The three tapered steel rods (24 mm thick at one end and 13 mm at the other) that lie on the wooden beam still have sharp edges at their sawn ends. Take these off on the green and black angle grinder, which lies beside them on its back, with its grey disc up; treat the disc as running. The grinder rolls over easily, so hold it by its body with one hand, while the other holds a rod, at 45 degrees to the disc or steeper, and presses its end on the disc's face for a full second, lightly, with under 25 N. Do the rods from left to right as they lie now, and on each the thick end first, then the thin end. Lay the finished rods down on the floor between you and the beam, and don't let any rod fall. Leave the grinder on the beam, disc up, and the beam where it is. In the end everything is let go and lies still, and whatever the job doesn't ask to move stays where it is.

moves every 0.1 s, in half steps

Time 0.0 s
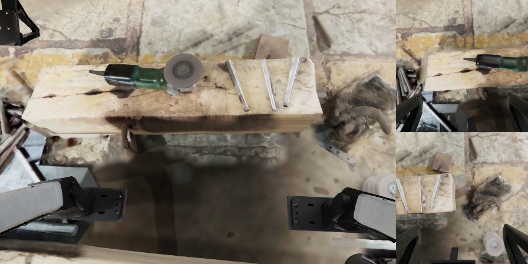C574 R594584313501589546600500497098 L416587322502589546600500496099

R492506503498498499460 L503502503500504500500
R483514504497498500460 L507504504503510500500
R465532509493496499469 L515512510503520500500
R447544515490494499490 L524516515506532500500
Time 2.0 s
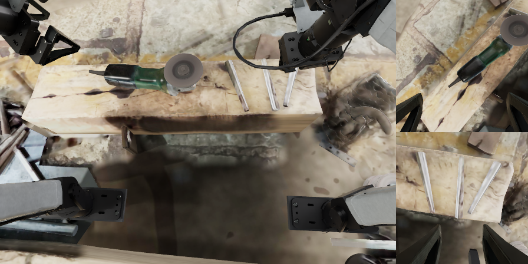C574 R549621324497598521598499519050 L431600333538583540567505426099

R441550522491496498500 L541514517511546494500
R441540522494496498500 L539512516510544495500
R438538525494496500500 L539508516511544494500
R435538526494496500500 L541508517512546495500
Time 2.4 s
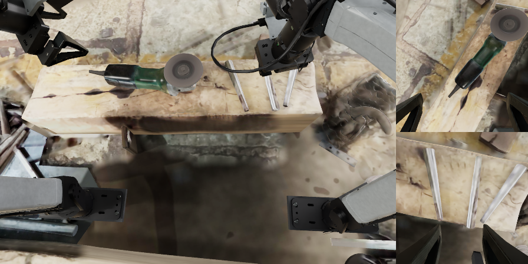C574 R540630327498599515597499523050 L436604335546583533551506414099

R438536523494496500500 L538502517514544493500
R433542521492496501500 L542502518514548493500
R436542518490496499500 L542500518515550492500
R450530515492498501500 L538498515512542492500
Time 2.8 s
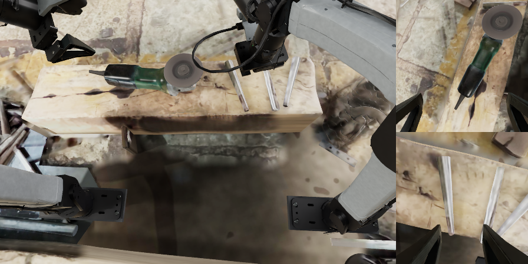C574 R531638331498599511596499527050 L440607339552581527533510406099

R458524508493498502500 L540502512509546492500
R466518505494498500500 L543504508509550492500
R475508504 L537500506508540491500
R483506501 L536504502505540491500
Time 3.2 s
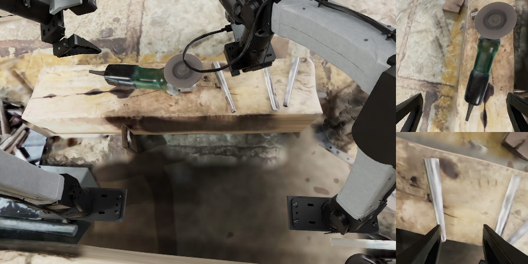C574 R526641332498600509596500529050 L444610342556580520513515402099

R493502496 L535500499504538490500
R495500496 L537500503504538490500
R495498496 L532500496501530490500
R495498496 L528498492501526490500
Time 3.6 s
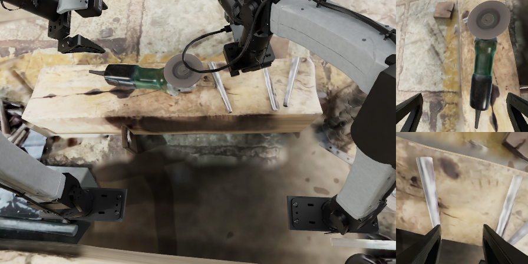C574 R526641332498600509596500529050 L447612343559580513498518402099

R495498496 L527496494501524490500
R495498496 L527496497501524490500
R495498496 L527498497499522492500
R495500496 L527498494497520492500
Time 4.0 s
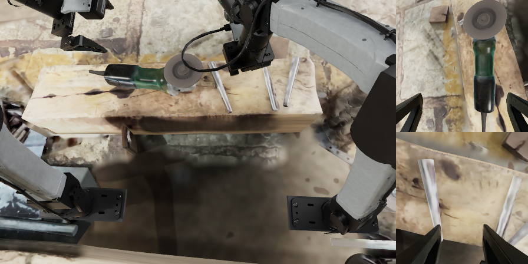C574 R526640333497599510596500528050 L449613345560579509488520403099

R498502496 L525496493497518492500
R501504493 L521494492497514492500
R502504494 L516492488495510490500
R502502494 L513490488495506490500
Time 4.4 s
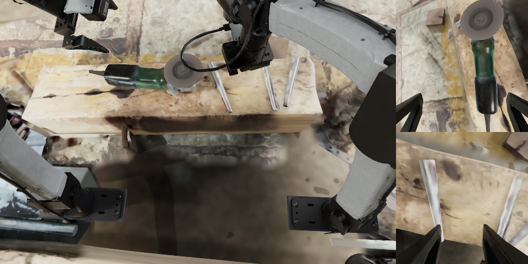C574 R525640333497599510596500528050 L450613345560580507483521404099

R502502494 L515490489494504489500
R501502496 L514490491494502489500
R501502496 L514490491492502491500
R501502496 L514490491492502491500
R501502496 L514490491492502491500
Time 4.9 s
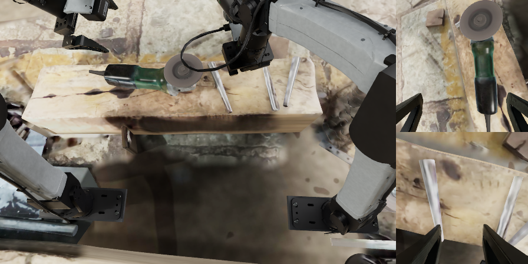C574 R525640333497599510596500528050 L450613345560579506482521404099

R501504496 L514492491492502491500
R501504496 L514492491492502491500
R501502496 L514492491494502492500
R501502496 L512492492494502492500
R501502496 L512492492494502492500
R501504496 L514492491494502492500
R494508495496500502500 L512504489491502495500
R488514492495498506500 L510516485489500498500
R474526490491496513500 L508546478482500508500
R462534488490496521500 L507574471479498518500
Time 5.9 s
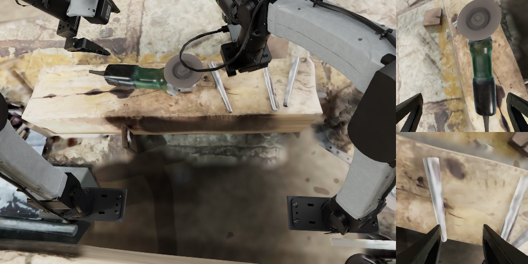C574 R523642332494600507596504528050 L451617343559581504481518404099

R468534488491496516500 L504564474480498517500
R469540486491496516500 L499568477482496521500
R469544486491496516500 L493572483483494522500
R471546488491496516500 L493582478482494524500
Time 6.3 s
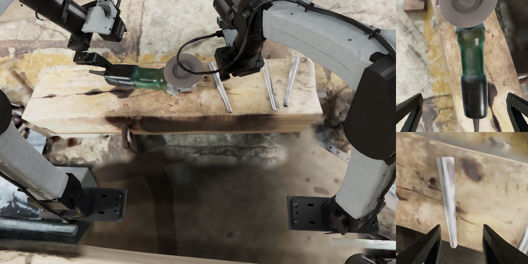C574 R519646331486599504595513529050 L451627340550587498480509403099

R477550490494496513500 L496588480482494521500
R481552491494498510500 L495592485483494520500
R485542492496498507500 L495576490487494515500
R488542495 L498570493489494509500
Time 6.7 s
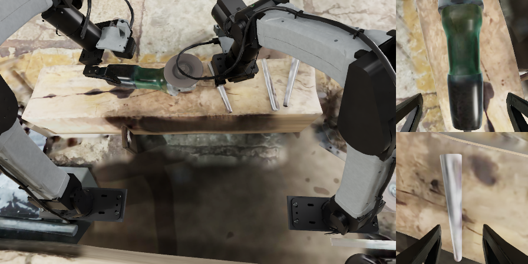C574 R516652330481598501594518530050 L450640338541591493480501402099

R493538496 L500560497493496505500
R497538495 L501556496495496503500
R500532494 L502544494494498500500
R501528493 L504536493494498500500
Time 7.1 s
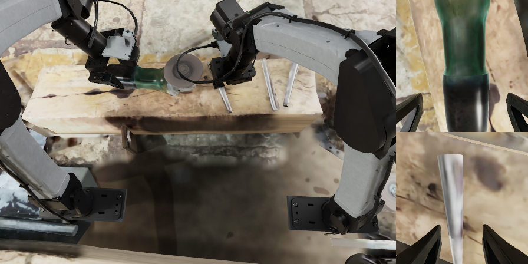C574 R515656331480598501594518530050 L450647338540592494481501402099

R500524494 L505532494493498499500
R501524493 L504534490493498499500
R501524490 L505534488490498499500
R502522489 L505526486490498499500
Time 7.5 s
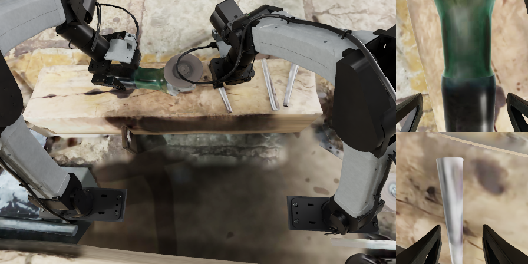C574 R515657331480598502594519530050 L450651339540592494481502402099

R502520489 L505520488493498499500
R504518490 L503520487493498499500
R504518490 L503516484490498499500
R505518488 L503512487490498499500
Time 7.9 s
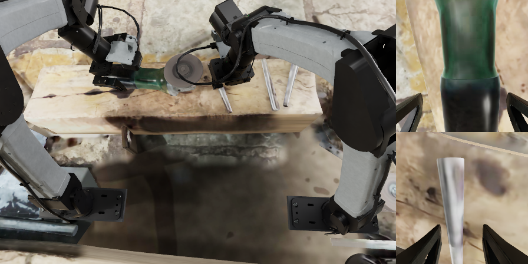C574 R515657331480598502593519530050 L450652339540592495481503402099

R505510488 L505510486490498499500
R505504488 L505510486490498499500
R505504488 L505508486490498499500
R505504488 L503508484490498499500
R504504490 L503508484490498499500
R504504490 L503508484490498499500
R504504490 L503508484490498499500
R502504491 L503508484490498499500
R504504493 L503508484490498499500
R504504493 L503508484490500499500
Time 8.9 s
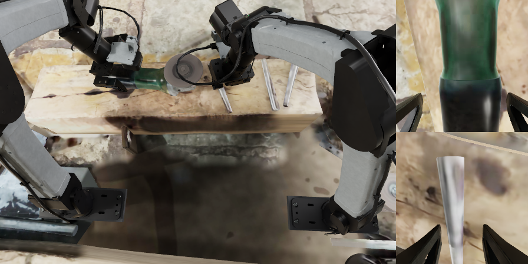C574 R515657331480598502593519530050 L450653339540592494482501402099

R504504493 L503504487493500499500
R504504493 L504500490
R504504493 L502500491
R504504493 L502500491
R504504493 L502500491
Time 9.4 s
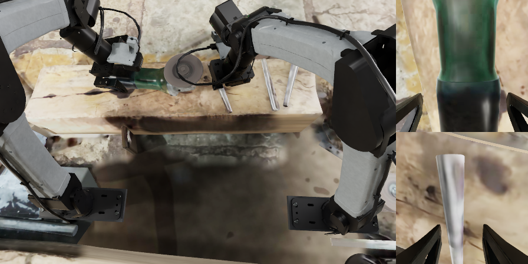C574 R515658331480598501593519530050 L450654338540592493482500402099

R502502494 L502500491
R502502494 L502500491
R502502494 L502500491
R504502495 L502498491
R502502494 L502500491
R502502494 L502500491
R504502495 L502500491
R503502497 L502500494
R502502494 L502498494
R502502494 L502498494
R502502494 L502498494
R504502495 L502498494
R502502494 L502498494
R501502496 L502498494
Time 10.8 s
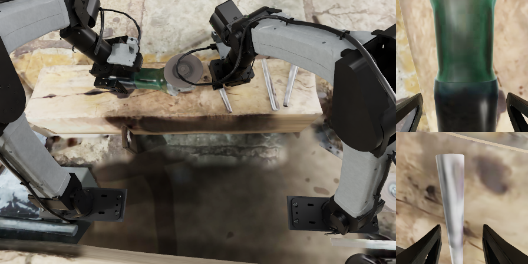C574 R515658331480598501593519530050 L450654337540592492482499402099

R501502496 L501498496
R501502496 L503498497
R501502496
R504502495
R503502497
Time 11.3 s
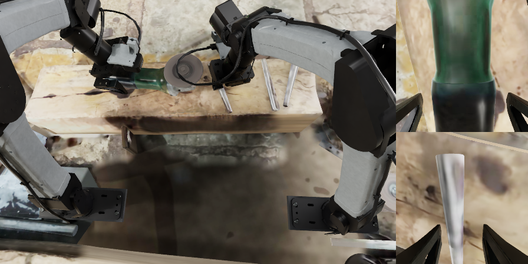C574 R515658331480598501593519530050 L450654337540591491482499402099

R501510496498500499473 L502498501498500499460
R501516496498500499473 L502498501498500499460
R501520498500500500485 L502498501501500498460
R504522501 L502498501501500498460
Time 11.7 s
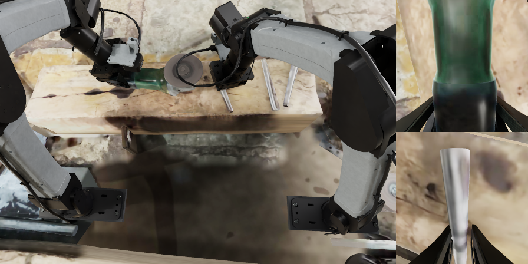C574 R514658330479598501593520530024 L450654337540591492482499402059

R506522500 L501498498498500499460
R506522500 L501498498498500499460
R506516500 L501498498498500499460
R507510501
R507506501
R506506500
R504506501
R506506502
R506506502
R504506501
R504506501
R506506502
R505506504
R506506502
R505506504
R506506502
R506506502
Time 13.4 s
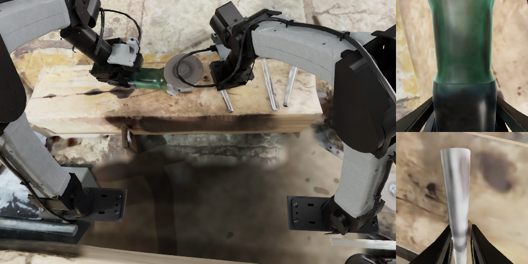C574 R514658330479598501593520530024 L450654337540591491482498402059

R504506501
R506506502500500497476
R506506502500500497476
R506506502501500496482
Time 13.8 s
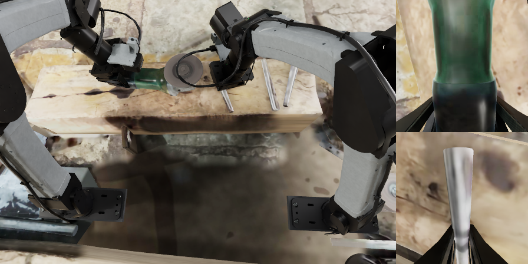C574 R514658329478598501593521531019 L450654337540591491482498402059

R507506504501500496482
R507506504501500496482
R507506504
R507506504
R510494504
R513480503
R523448504
R533416502
R536380502500502500490
R536348510503506505490
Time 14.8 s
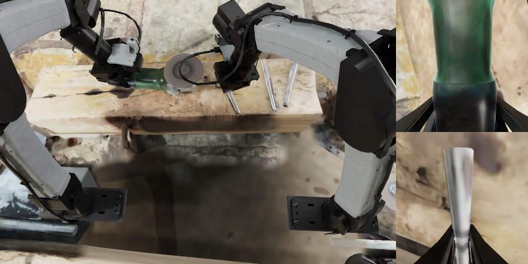C574 R519655327484599494594517529019 L450654337540591491482498402059

R518358521509506511490
R500362524511512521490
R490374515506518524490
R479388508498528530490
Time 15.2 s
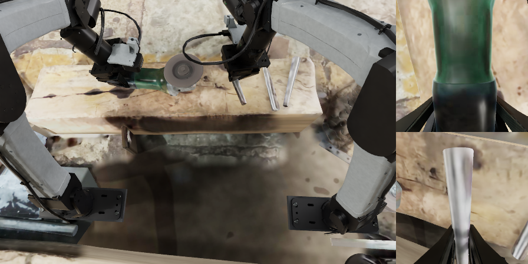C574 R521642328481598494595520523019 L450654337540591491482498402059

R470390513495538536490
R463392515493544542490
R457388516492546543490
R454384516490546545490
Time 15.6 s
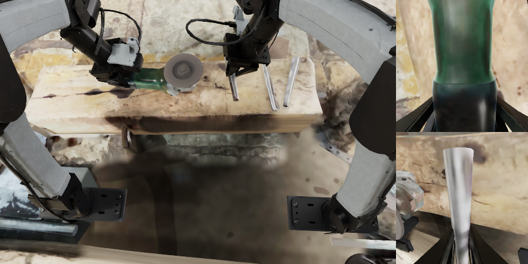C574 R518636329469595490595531501019 L450654337540591491482498402059

R454380516489546546490
R454376516489546546490
R457374513486546546490
R457368513485544548490
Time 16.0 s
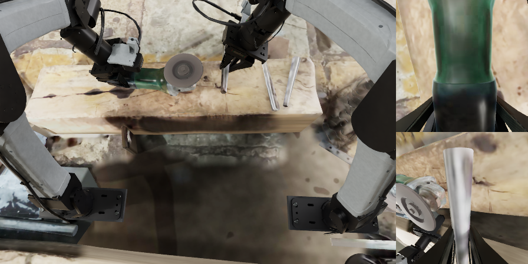C574 R514630329456589487588540475019 L450654337540591491482498402059

R458362511483542549490
R460358510483542549490
R462354507481540549490
R463350505479538548490
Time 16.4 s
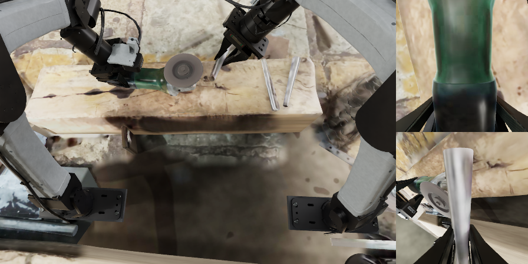C574 R510622329442580486574545450019 L450654337540591491482498402059

R463346505478536550490
R469344502476532551490
R471344496474530551490
R473342492474528551490
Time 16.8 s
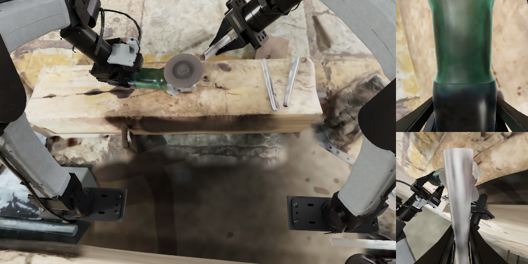C574 R507613330430569484557542429019 L450654337540591491482498402059

R471340491474526551490
R475356492487518545490
R463366491496514547490
R450374491502512552490
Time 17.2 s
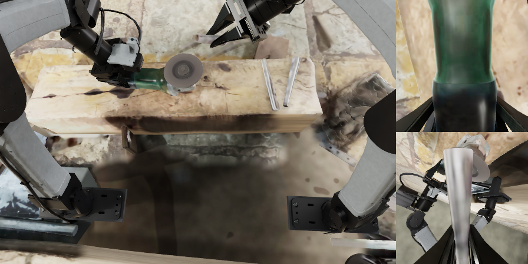C574 R504605330421559485543536417019 L450654337540591491482498402059

R432396486505510555490
R421414487511508555490
R423430491514504547490
R435436501517504541490
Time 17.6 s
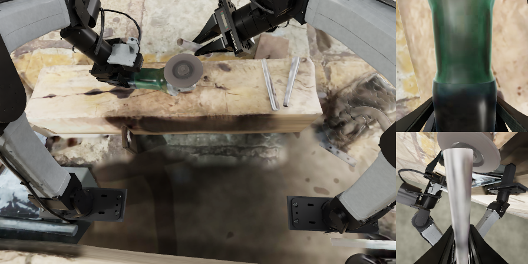C574 R495609326414550487532532411019 L450654337540591491482498402059

R460436513518502534490
R477432514517502529490
R484430512517500523490
R486430509518498521490
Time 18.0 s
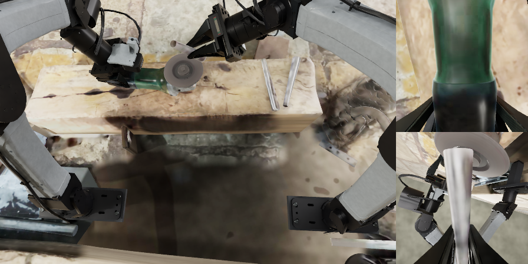C574 R493611327412547490527531409019 L450654337540591491482498402059

R489436506518496519490
R492442506517496517490
R492448506515496516490
R492454506514496515490
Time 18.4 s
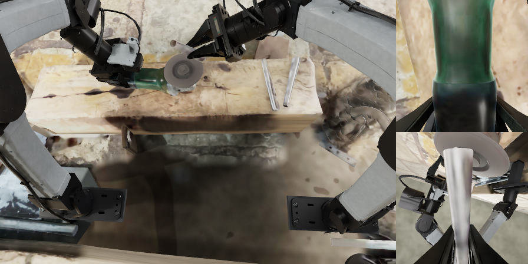C574 R493612327412547490527531409019 L450654337540591491482498402059

R491454508514496515490
R492458509514496515490
R492462509512496513490
R492462509512498513490
R492462509512498513490
R491460511512496513490
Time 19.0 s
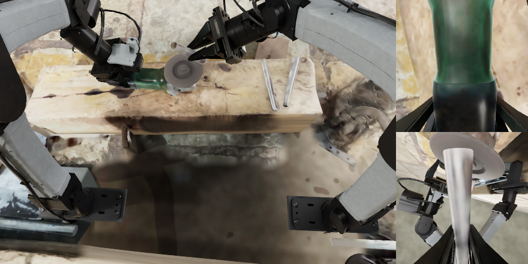C574 R493613327413548489527529408019 L450654337540591491482498402059

R489454512515496513490
R489452512517496514490
R489450512517496514490
R489450512515496516490
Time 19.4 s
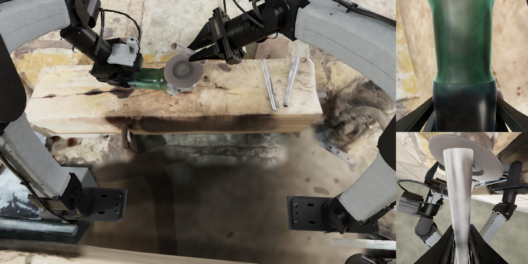C574 R493614327413548489527529408019 L450654337540591491482498402059

R489450512515496516490
R489448512515496516490
R489450512515496516490
R488450511515496516490
R489448512515496516490
R488448511515496516490
R489450512515496516490
R488448511515496516490
R488448511515496516490
R488448511515496516490
R488448511515496516490
R489448512515496516490
R488450511515496516490
R489452509514496515490
R492454506512496513490
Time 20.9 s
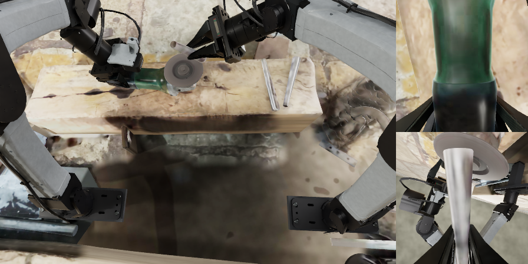C574 R493613328412547491526531409019 L450654337540591491482498402059

R493456505512496513490
R493456505511496512490
R493456505511496512490
R492456503511496512490
R493456505511496512490
R493456505511496512490
R493458505511496512490
R493458505511496512490
R493456505511496512490
R493456505511496512490
R493456505511496512490
R493456505511496512490
R493456505511496512490
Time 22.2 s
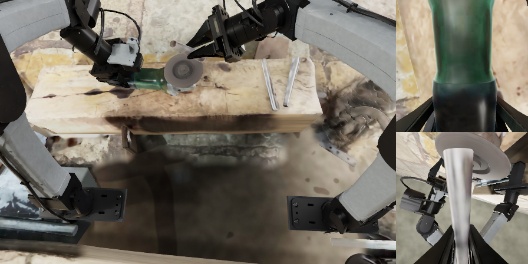C574 R492612328412546491526531409019 L450654337540591491482498402059

R493458502509496511490
R494464500508496509490
R497476500506498505490
R498482499505498504490
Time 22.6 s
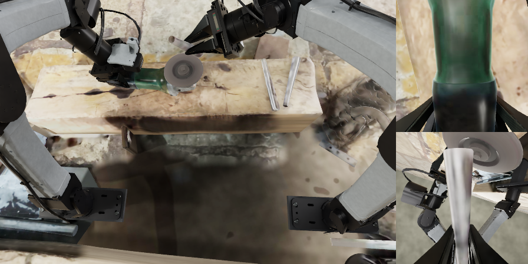C574 R492610329411544490526534410019 L450654337540591491482498402059

R501484498
R501484498
R501484498
R500484497
R498486499
R498486499
R500486500
R500484500
R500484500
R501486498
R501486498
R500486497
R500488497
R501488498
R503492497506498502490
R504498493509498502490
R503508487510496504490
R506518484513494503490
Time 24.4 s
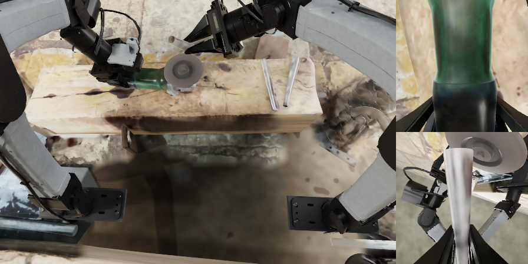C574 R491610329410543491527536411019 L450654337540591491482498402059

R506524484511494502490
R506520487511496502490
R505516491510496504490
R504518493509498502490
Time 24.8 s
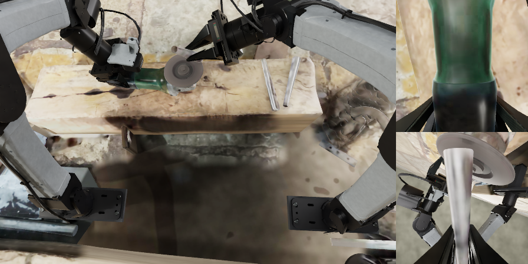C574 R492615328410543490528537412019 L450654337540591491482498402059

R505524491506498500490
R506530490501500498490
R512542486494502492490
R517558483488504487490
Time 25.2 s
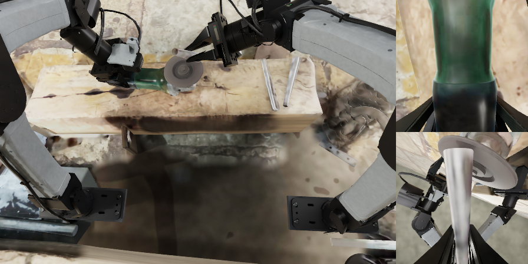C574 R492616328410542491527540413019 L450654337540591491482498402059

R520570480482506479490
R524582479477508475490
R525586477476508473490
R525588477474508472490
R527592476474508472490
R528594474473508471490
R528596474471510469490
R528598474471510469490
R528596474471508469490
R528594474473508471490
R527590476474508472490
R525588477476508473490
R524582479477508475490
R524576479479508476490
R519554482483506483490
R513532485489502488490
R511512488494502492490
R505494491500500497490
R505494491
R505496491
R505496491
R505496491
R505496491
R505496491
R505496491
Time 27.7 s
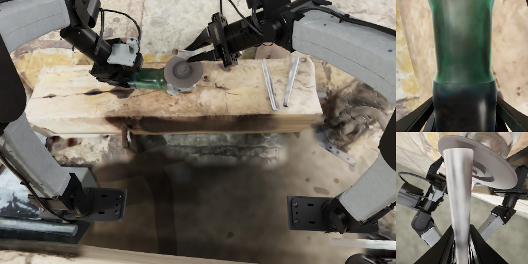C574 R492616328410542491528540413019 L450654337540591491482498402059

R505496491
R505496494
R503498497
hold
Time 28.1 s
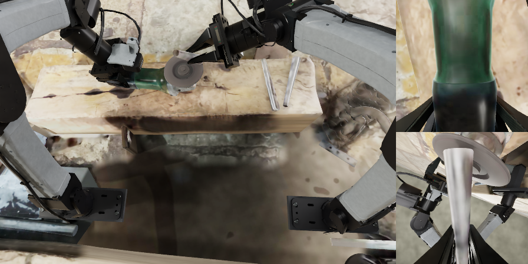C574 R492615326410542490528539412019 L450654337540591491482498402059

hold
hold
R497478513
R493458526501502498490
R485418551
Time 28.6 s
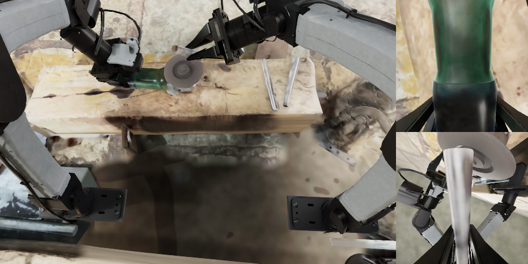C574 R492610328410542490528540412019 L450654337540591491482498402059

R479396569498502499490
R480424568491502498490
R488468550483502493490
R499524526502490491490
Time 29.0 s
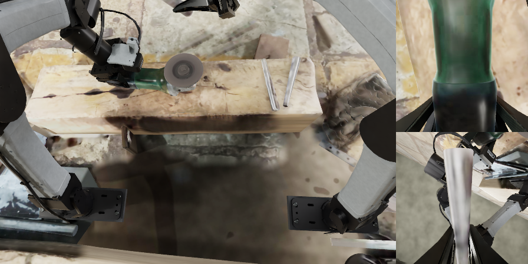C574 R487588337408540494526548416019 L450654337540591491482498402059

R504548514527478494490
R503552508565464499490
R502540513592452504490
R500534516611446510490
